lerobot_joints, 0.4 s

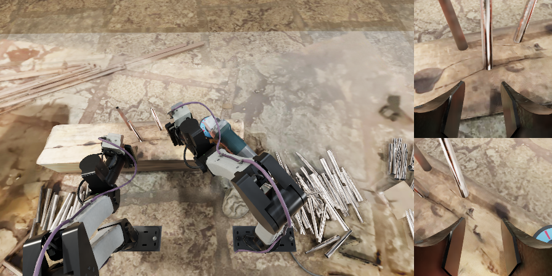R joints 40 104 50 33 3 3, 383 78 104, 76 55 -35, 58 -81 -3, 47. L joints 16 70 9 41 23 10, 314 260 82, 94 -13 -30, -15 -99 -4, 48. Camera 11 -44 808, 42 1 -91, 0 -100 -1
{"right_j1.pos": 39.8, "right_j2.pos": 103.9, "right_j3.pos": 50.0, "right_j4.pos": 33.2, "right_j5.pos": 3.4, "right_j6.pos": 3.0, "right_grip.pos": 54, "left_j1.pos": 16.3, "left_j2.pos": 69.7, "left_j3.pos": 9.1, "left_j4.pos": 41.3, "left_j5.pos": 23.0, "left_j6.pos": 10.1, "left_grip.pos": 55}

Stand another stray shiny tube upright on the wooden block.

{"right_j1.pos": 35.8, "right_j2.pos": 91.2, "right_j3.pos": 48.6, "right_j4.pos": 10.4, "right_j5.pos": 4.1, "right_j6.pos": 4.0, "right_grip.pos": 55, "left_j1.pos": 30.6, "left_j2.pos": 67.6, "left_j3.pos": 22.6, "left_j4.pos": 13.0, "left_j5.pos": 49.2, "left_j6.pos": 25.8, "left_grip.pos": 56}
